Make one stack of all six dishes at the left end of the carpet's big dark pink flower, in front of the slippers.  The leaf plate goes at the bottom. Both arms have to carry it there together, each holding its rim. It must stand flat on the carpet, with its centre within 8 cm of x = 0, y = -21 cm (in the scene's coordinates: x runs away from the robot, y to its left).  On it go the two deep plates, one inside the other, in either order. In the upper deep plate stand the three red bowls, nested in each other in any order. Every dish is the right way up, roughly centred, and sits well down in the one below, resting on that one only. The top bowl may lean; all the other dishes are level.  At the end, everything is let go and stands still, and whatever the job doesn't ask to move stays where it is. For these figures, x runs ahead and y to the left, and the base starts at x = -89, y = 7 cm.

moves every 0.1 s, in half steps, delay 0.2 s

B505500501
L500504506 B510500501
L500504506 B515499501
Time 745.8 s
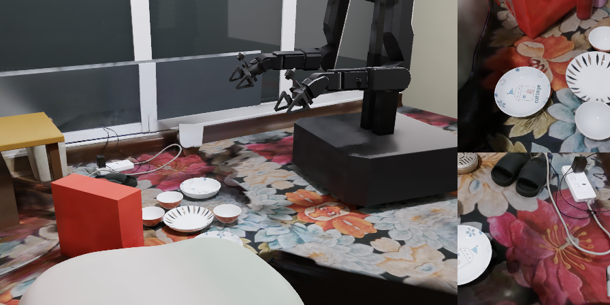C520 R505607778419556483470485594099e613581820 L547604649423553465467514593099e660581681

L501504504 B518499501
L501504503 B520499501
L499502502 B520498502
B520498502
B520498502
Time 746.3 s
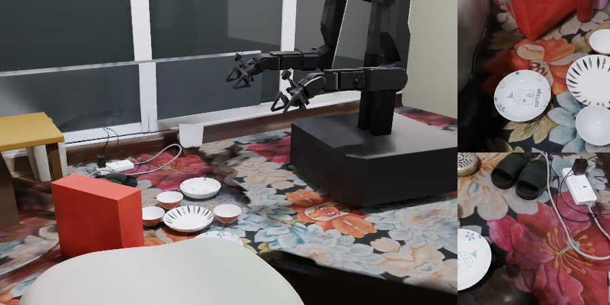C520 R500607776419556482469485594099e609581819 L542604647423553464467514593099e656581680

B520498502
B520498501
B520498502
B519498502
B519498502
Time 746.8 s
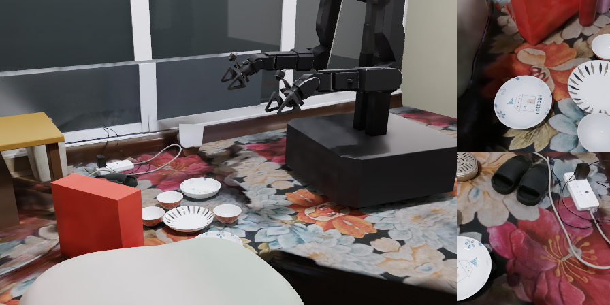C520 R495607774419556482469485594099e604581817 L537604645423553464467514593099e651581679

B519498502
B520498501
B520498501
B520497502
B520497502
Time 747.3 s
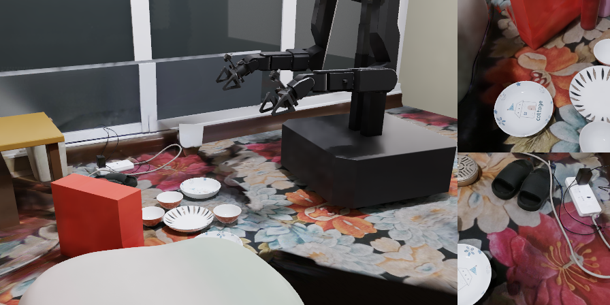C520 R488607771419556482469485594099e597581815 L532604642423553464466514593099e645581677

B520497502
B520498502
B520498502
B520498502
B520498502
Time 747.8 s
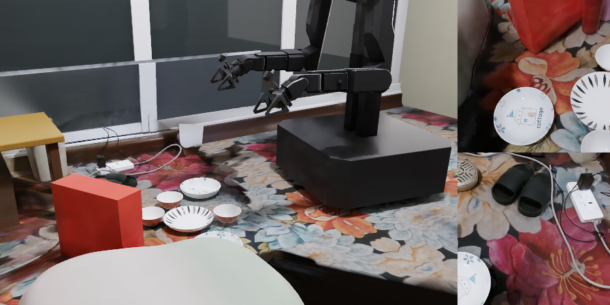C520 R483607769419556481468485594099e592581813 L527604640423553463466514593099e640581675

B520498502
B519498502
B519498502
B519498502
B520497501
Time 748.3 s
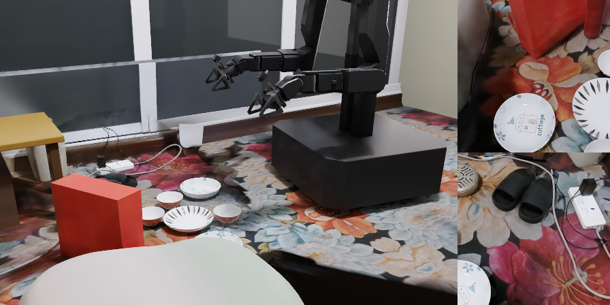C520 R477607767419556481468485594099e586581811 L522604638423553463465514593099e634581673

B520497501
B520497502
B520498502
B520498502
B520498502
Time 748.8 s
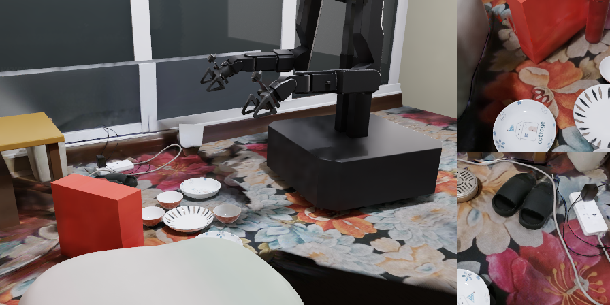C520 R471607764419556481467485593099e580581809 L516604636423553463465514593099e629581672

B520498502
B519498502
B519498502
B519498501
B520498501
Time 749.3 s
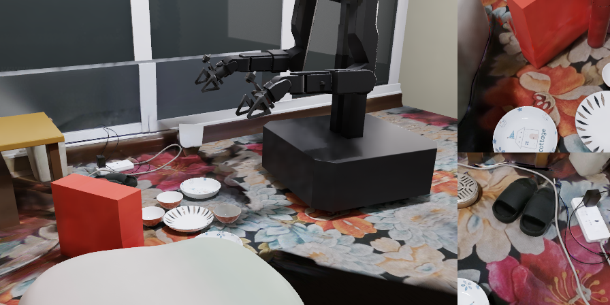C520 R465607762419556480467485593099e573581807 L511604633424553462464514592099e623581670

B520497502
B520497502
B520497502
B520498502
B520498502
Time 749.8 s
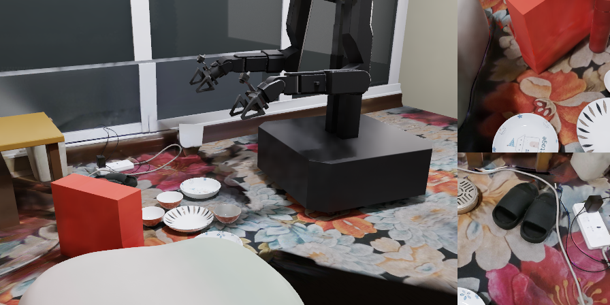C520 R460607759419556480467485593099e568581805 L506604631424553462464514592099e618581668

B520498502
B520498502
B520498501
B519498501
B519498502
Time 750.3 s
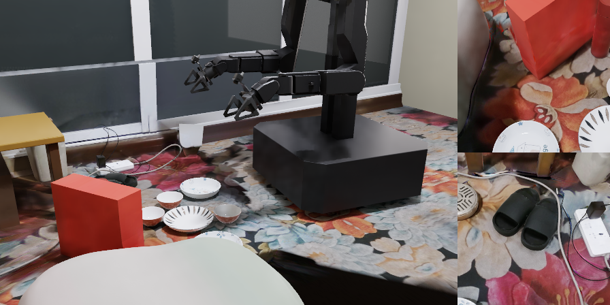C520 R454607757419556480466485593099e562581803 L501604629424553462464514592099e613581666

B519498502
B520498502
B520497502
B520497502
B520497502
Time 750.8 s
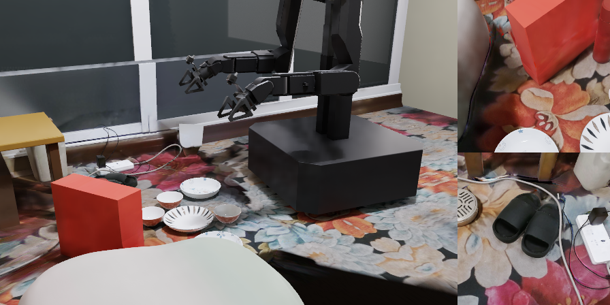C520 R448607754419556479466485593099e556581801 L495604627424553461463514592099e607581664

B520498502
B520498502
B520498502
B520498502
B519498501
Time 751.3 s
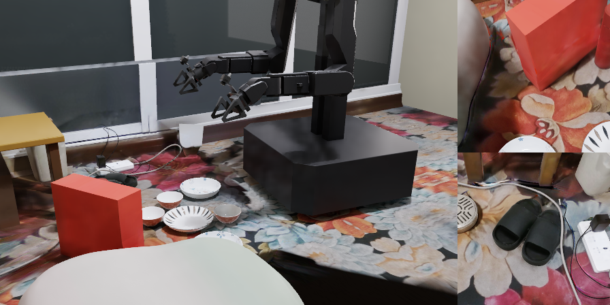C520 R442607752420556479465485593099e550581799 L490604624424553461463514592099e602581662

B519498501
B519498502
B520498502
B520498502
B520498502
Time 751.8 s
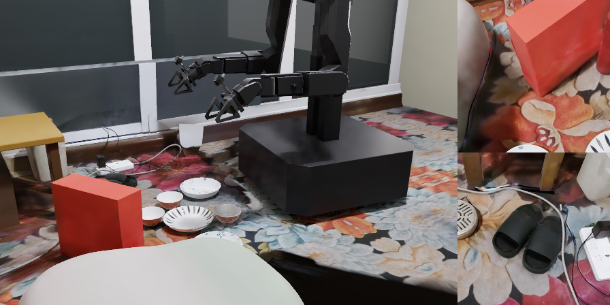C520 R436607749420556479465485592099e543581797 L484604622424553461462514592099e596581660

B520498502
B520497502
B520497502
B520497502
B520498502
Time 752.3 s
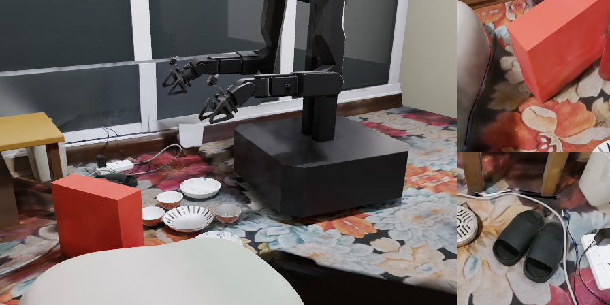C520 R431607746420556478465485592099e538581795 L480604619425553460462514591099e591581658

B519498502
B519498501
B519498501
B515498501
B510499501
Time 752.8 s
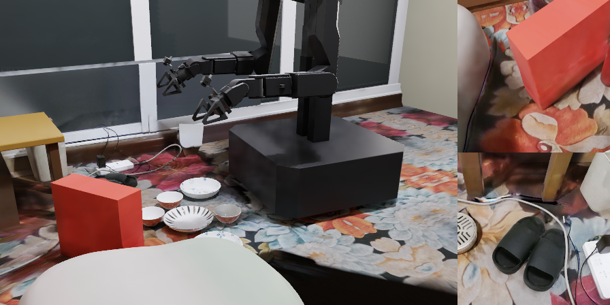C520 R425607744420556478464485592099e532581793 L474604617425553460462514591099e586581657

B505499501
hold
hold
hold
R500500496e498500499
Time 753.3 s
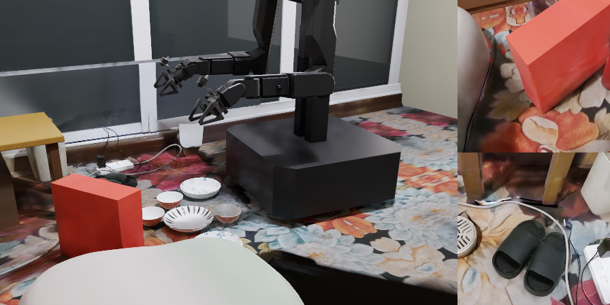C520 R423607743420555477464486592099e529581791 L473604616425553460462514591099e584581656

R501500487494498500500e496500500
R501498470488496497500e489498500
R502498453484496496500e482498497
R500496442480494496500e474496496
R499492433477492493500e467494497
R502498432476492490500e461492499
R504498428476492490500e456490501
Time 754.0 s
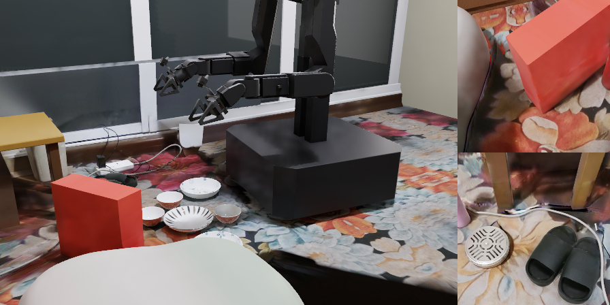C520 R425606728425554463460508591099e525581790 L473604616425553460462514591099e584581656

R508504432477494486500e455488503
R512510438479492483500e452484506
R515516441481492479500e449482509
R517522449484496476500e447480508
R524528452485496474500e448480507
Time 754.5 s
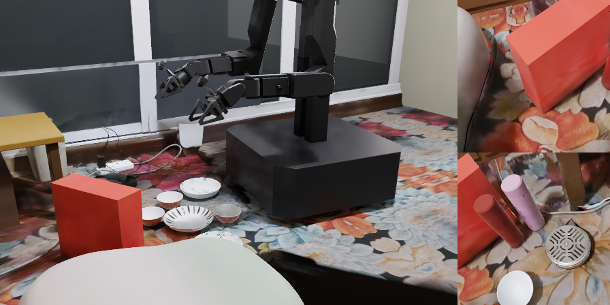C520 R431607708436553445460538584099e517579788 L473604616425553460462514591099e584581656

R531534456488494471500e449480507
R533544466493496469500e450478505
R534546475498498469500e450476505
R537552485502498468500e450476505
R539554494504498469500e454476507
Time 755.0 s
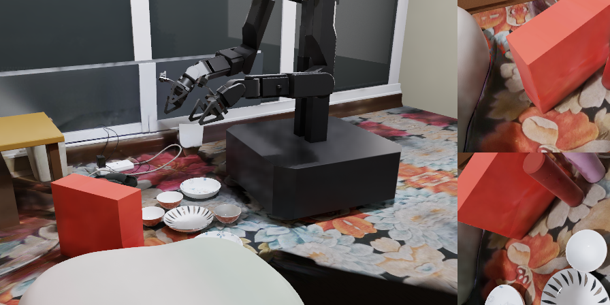C520 R443615691455560434474562574099e507575786 L473604616425553460462514591099e584581656

R536558506508500469500e456476508
R537558515512500470500e458476507
R532556522513500473500e460476507
R529554529515502474500e464476509
R523550538516502476500e467478508
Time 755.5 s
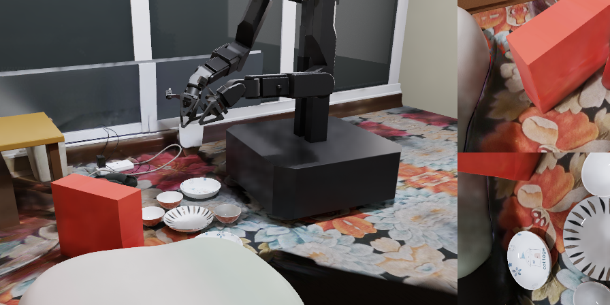C520 R460628684480573434497567574099e498571783 L473604616425553460462514591099e584581656

R518544540517502481500e472480510
R510540543515504485500e474482511
R505532541513502488500e478482512
R494526541513502495500e481486514
R486516535508504497500e486488514
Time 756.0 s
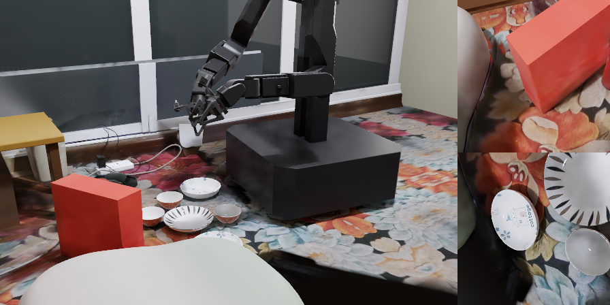C520 R470636687493580440509560580099e494568782 L473604616425553460462514591099e584581656

R481512531506502500500e489490515
R478510532507502503500
R476508531507502505500
R477506530505502504500
R478506528
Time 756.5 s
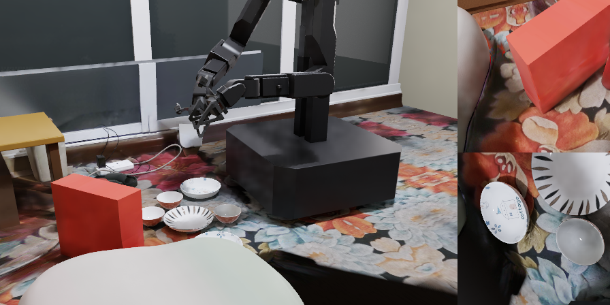C520 R471637687495581442510559580099e492567782 L473604616425553460462514591099e584581656

R478506528
R478506528
R478506528
R478506528
R482504523
R489502511
R497502503
hold
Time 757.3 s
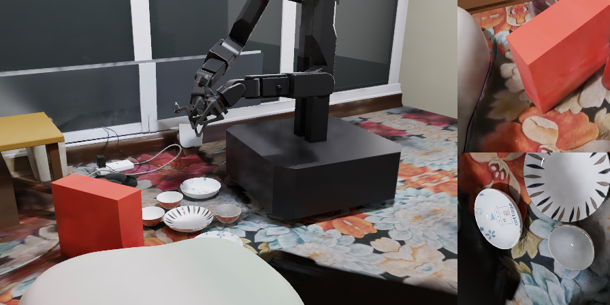C520 R468637691493582443510557581099e492567784 L473604616425553460462514591099e584581656

R498502504
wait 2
L499502502e499500497
L493504506506500500500e497498492
L485508515513502501500e492496484
L479512519515504500500e487492473
L475516518520506498500e483488463
L476522521524506495500e480484455
L478530523527504492500e477482452
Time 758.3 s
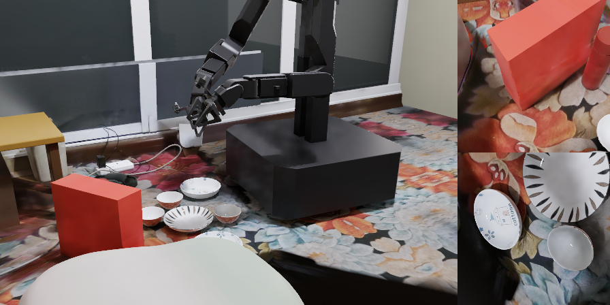C520 R468638691493582443510557581099e492566784 L469607622423558471463497593099e581579651

L482538527529504488500e476478449
L489542526529504486500e476476449
L497548523531502482500e477472445
L508552518533500477500e475470444
L515554515532500474500e474468446
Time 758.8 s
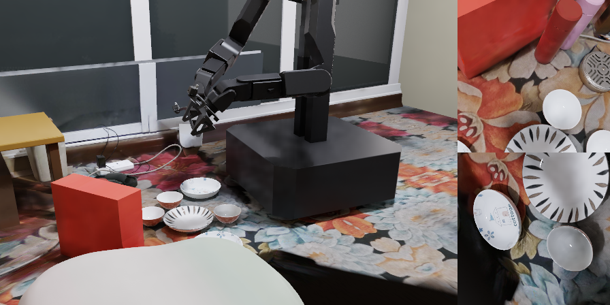C520 R468638691493582443510557581099e492566784 L466615630428569491463473589099e577574641

L524552510530498474500e477466450
L533552505527498470500e479466450
L539550501526496469500e480466453
L541544495524494469500e481466457
L543538490521492470500e484468461
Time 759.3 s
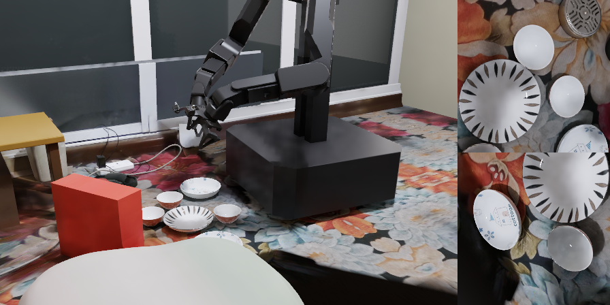C520 R468638691493582443510557581099e492566784 L473628636448584517451454574099e572566629

L540532486519492475500e488470465
L539526484514494477500e491474470
L535522482511494479500e493478475
L523514486508494486500e492482482
L514508486503496493500e495488487
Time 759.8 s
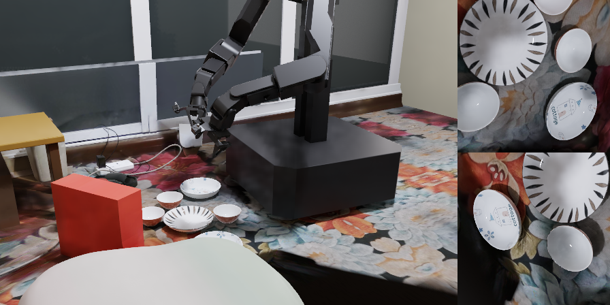C520 R468638691493582443510557581099e492566784 L482635637463588530438453563099e570561622

L507504488e499492493
L503502488
L500500489
L500500489
L500500489
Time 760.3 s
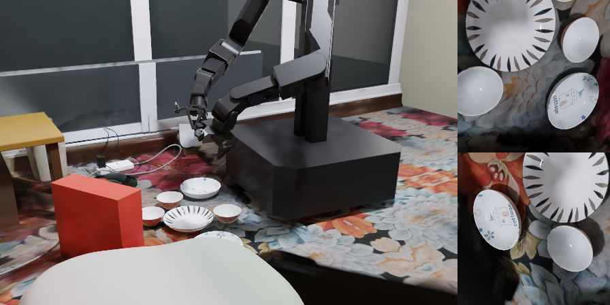C520 R468638691493582443510557581099e492566784 L484636636466589531435454561099e569559621

L500500489
L500500489
L500500489
L499500491
L500500496
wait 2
R500514500e500514500 L500514500e498514499
R500528500e500528500 L500528500e500528500
R500542500e500542500 L500542500e500542500
R500552500e500552500 L500552500e500552500
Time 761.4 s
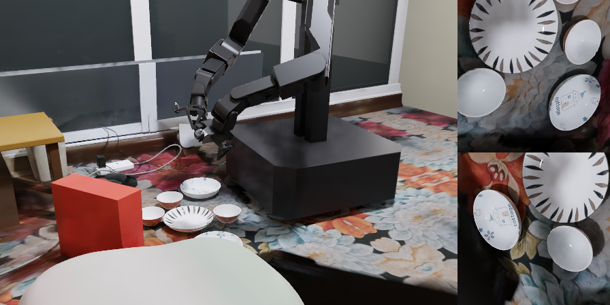C520 R468638691493582443510557581099e492567784 L483637635466589531435454561099e569560620

R500560500e500560500 L500560500e500560500
R500568500e500568500 L500568500e500568500
R503576499e500576500 L500576500e500576500
R508580497e500584500 L501578503e501582498
R513576488e498592499 L497578512e502590496
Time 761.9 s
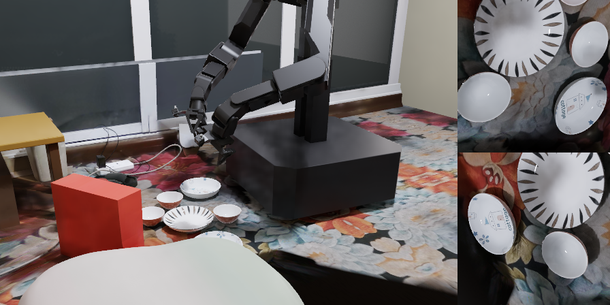C520 R466644692492582444509557582099e492571784 L484642633466590529435455562099e569564621

R520576482498500495500e498600499 L497578512e503594493
R528580479496500494500e497606501 L501580509e507598488
R534580471495500491500e496614498 L503580508e510602480
R539578462495500491500e494620498 L504582510e514606477
R541572452492500493500e493626497 L506584511e515612474
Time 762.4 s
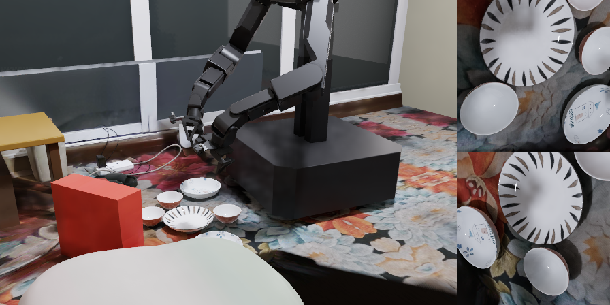C520 R462654698490584447509554584099e492575784 L483651633466589529436455562099e567570623

R550556443490496492500e490618498 L505570513e517602468
R550544443492498493500e487610501 L508556512e522592463
R544548445492498493500e484616502 L505560513e522600462
R546542441490496494500e486610503 L503554514e522594463
R543550442490496494500e484618502 L505564513e522602463
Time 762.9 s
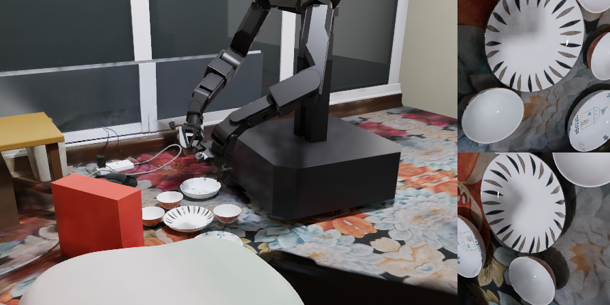C520 R462660699489584447510554584099e493580784 L483656633466589529435455561099e566575625

R545546443490496494500e486612503 L505558513e522596463
R544554447492496493500e484620502 L506566511e522604462
R544548445492496493500e484614502 L506560511e522598462
R544542445492498493500e484608502 L507554509e522592462
R546546441490496494500e486616503 L506560511e522600462
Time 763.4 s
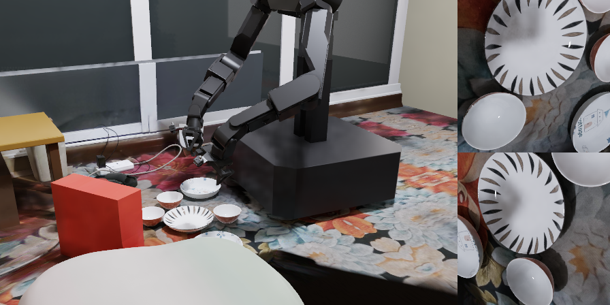C520 R462664699489584447510553584099e493583784 L483660633466589529435455561099e566578625

R544538440489496495500e486610503 L502554516e522594463
R544552445492496494500e486618503 L505564513e522602462
R545544443490496492500e486612503 L505558513e522596463
R544554447492498493500e485620505 L505564513e522604462
R544546445490496494500e483614504 L506560511e522598462
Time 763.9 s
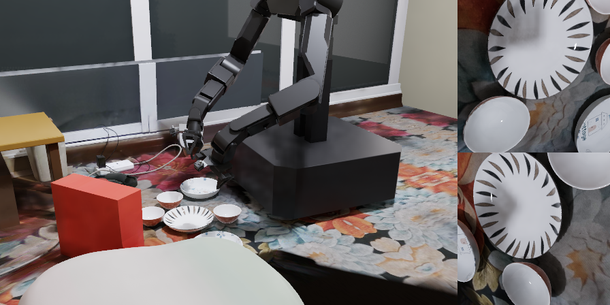C520 R462667698489584447510554584099e493587783 L483663633466589529435455561099e566582625

R544540445490496492500e483608504 L507552509e522592462
R544548445492496493500e485616505 L506560511e522600462
R542542446490496494500e485610505 L502554516e522594463
R542552446492498494500e485618505 L505564513e522602463
R542546446492498494500e485612505 L505558513e522596463
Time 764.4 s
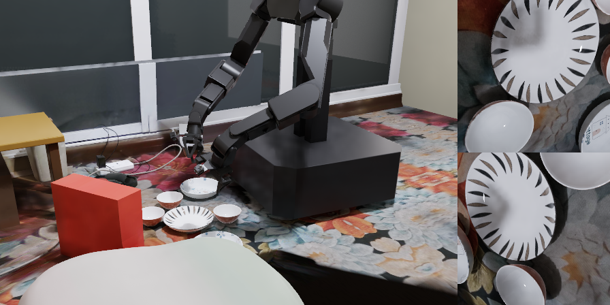C520 R462670698490584447509554584099e493591783 L483667633466589529435455561099e566585625

R544554447490496492500e485620505 L506566511e522604462
R546548445490496492500e485614505 L506560511e522598462
R543542448492498493500e485608505 L509554510e522592462
R545548443492498493500e483616504 L506560511e522600462
R542542444490496494500e485610505 L502554516e522594463
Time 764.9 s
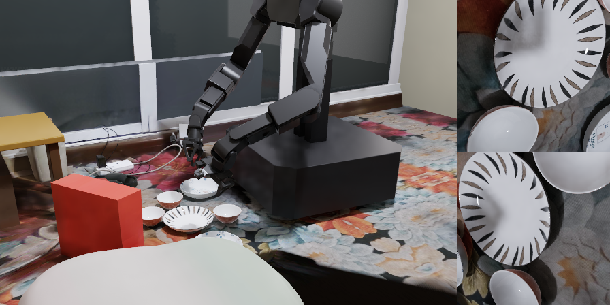C520 R462675698490584447510554584099e493595783 L483671633466589529435455561099e566590625

R542550444490496494500e485618505 L506566511e522602463
R542546446492498494500e485612505 L505558513e522596463
R543556448492498493500e485620505 L507566509e522604462
R547546444490496492500e485614505 L506560511e522598462
R545542447492498493500e485608505 L507554509e522592462
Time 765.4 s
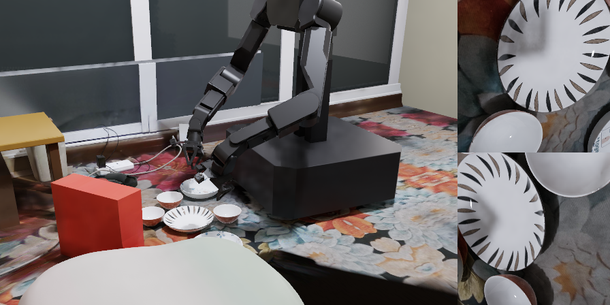C520 R462679698489584447510554584099e493598783 L483675633466589529435455562099e566593625

R545546443490496494500e485616505 L506560511e522600462
R542540444490496494500e485610505 L502554516e522594463
R542554450492496493500e485618505 L505564513e522602462
R543548448492496494500e485612505 L505558513e522596463
R542556450494498493500e485620505 L506566511e522604462
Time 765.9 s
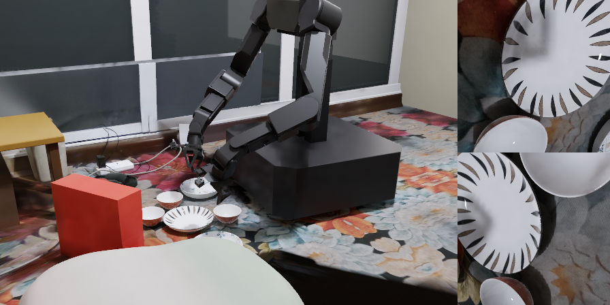C520 R462681698490584446509555583099e493602783 L483678633466589529435455561099e566597625

R545548447492496493500e485614505 L506560511e522598462
R544540445492498494500e485608505 L509554510e522592462
R545534443490498494500e485604505 L505548513e522588462
R545532443489496491500e485600505 L502544516e522584463
R539536451492496494500e485596505 L506544511e522580463
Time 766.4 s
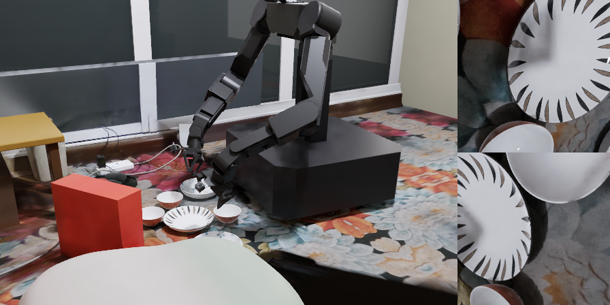C520 R462685697489584447510554583099e493606783 L483682633466589529434455560099e566600625

R535536456492496494500e485592505 L507546509e521578465
R535534458492496494500e485588505 L504546510e517576468
R530536465493498495500e485586505 L505546515e516574472
R527534466495496496500e486582503 L504544512e515572474
R521534470494496498500e485578505 L503542510e514570476
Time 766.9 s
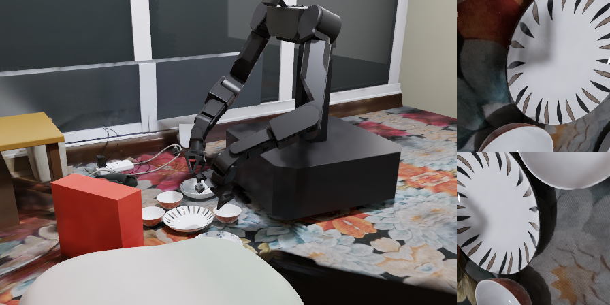C520 R465687695491583446510555583099e493610783 L483683633466589530434455560099e567603623

R517532470493498497500e487574505 L503542510e512566477
R515532474494498498500e487570505 L502542512e510564480
R510534480e487566505 L502542512e509562482
R509534482e489562506 L500542511e509560484
R506536490e491560507 L502542512e507558488
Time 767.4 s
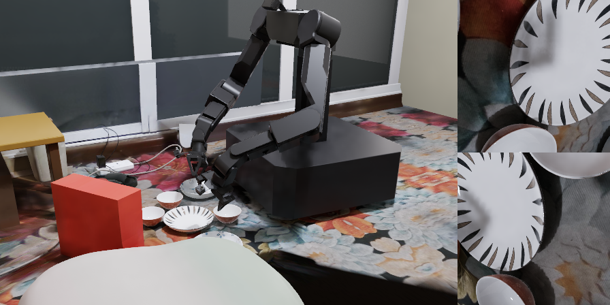C520 R467687692492583444510556582099e493613783 L484685634466589530434455560099e568606622

R506538492e493558508 L499540508e506556490
R502538494e493554508 L499540508e506554492
R502538494e493550506 L499540508e503552493
R504538495e496548505 L498538510e502548496
R504536495e499544502 L496536509e501544498
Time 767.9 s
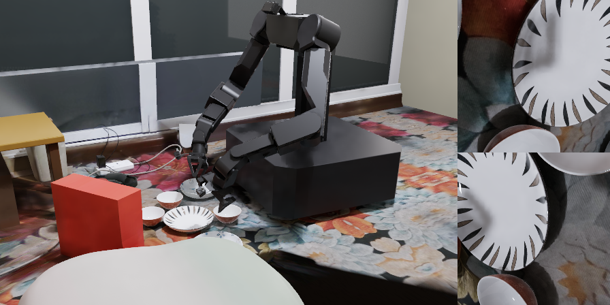C520 R467688691492583444509556582099e492616783 L484687634467589530434455560099e569609621

R506534496e499540502 L494532508e500540500
R507528494e500534500 L494526508e500534500
R507522494e500528500 L495520507e500528500
R504516495e500522500 L495514507e500522500
R504510495 L495508507
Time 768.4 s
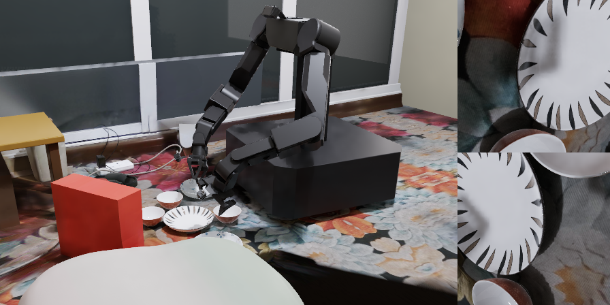C520 R467692691492582444509557582099e492619784 L484690634467589530434455560099e569612620

R503506497 L495504507
R506504496 L498502506
R506504496 L498502504
R506502496 L498502504
R506502496 L498502504
R506502496 L498502504
R506502496 L498502504
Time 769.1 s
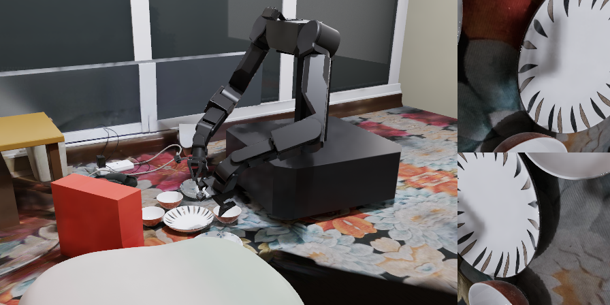C520 R467692692493582444509557582099e492620784 L484691634466589530435455561099e569613620

R507502494 L498502504
R507504494 L498502504
R506502496 L498502504
R507502494 L498502504
R505502493 L498502504
R505508489498502499489 L497510507500498500488
R503514482498502499489 L496516509502498501488
R505522472497502497476 L495526513504496502473
R509526458495500496482 L496532509502494501480
R514524441494500498473 L497538512503494499470
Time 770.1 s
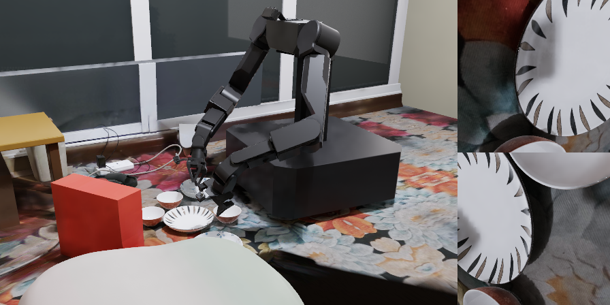C520 R464697695491583445511555583074e492620782 L483693635465589530435454560070e567615622

R520516420493498497482 L497540514504494502481
R524518410491498496478 L495548513504494502483
R521528418493498497488 L493556512503496499494
R524544426495498496494 L493562512
R525552428495498496500 L485556509
